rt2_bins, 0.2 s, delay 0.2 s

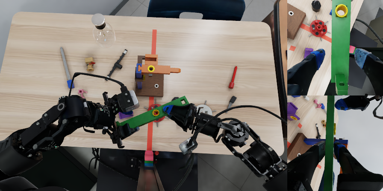R 222 -44 209, 31 91 -27, 24 20 95, 12. L 186 50 213, 1 -63 -77, -87 -39 31, 52. Camera 143 19 762, 22 1 -98, 6 -100 0

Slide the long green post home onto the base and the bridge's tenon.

0 128 128 128 128 128 128 255 128 126 125 128 128 128 124
